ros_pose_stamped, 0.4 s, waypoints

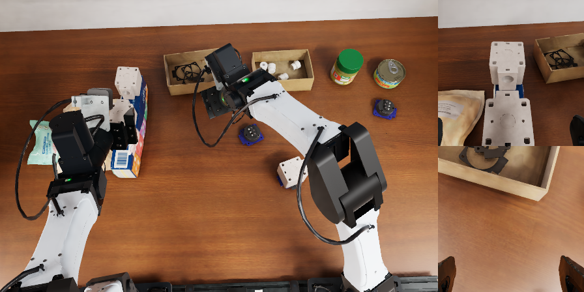R 466 22 90, 44 20 -88, 37 -93 -2, 74. L 389 269 182, 87 -8 -49, -9 -100 1, 89. Camera 19 37 900, 36 0 -93, -3 -100 -1
right_pose: {position: {x: 0.4659, y: 0.0224, z: 0.0898}, orientation: {x: -0.952, y: -0.181, z: -0.240, w: 0.058}}
right_gripper: {position: 0.0744}
left_pose: {position: {x: 0.3890, y: 0.2694, z: 0.1818}, orientation: {x: 0.863, y: -0.035, z: 0.504, w: 0.025}}
left_gripper: {position: 0.0890}

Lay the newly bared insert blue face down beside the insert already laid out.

right_pose: {position: {x: 0.3900, y: -0.0487, z: 0.1081}, orientation: {x: -0.981, y: -0.142, z: -0.133, w: 0.024}}
right_gripper: {position: 0.0747}
left_pose: {position: {x: 0.3890, y: 0.2694, z: 0.1816}, orientation: {x: 0.863, y: -0.035, z: 0.504, w: 0.026}}
left_gripper: {position: 0.0892}
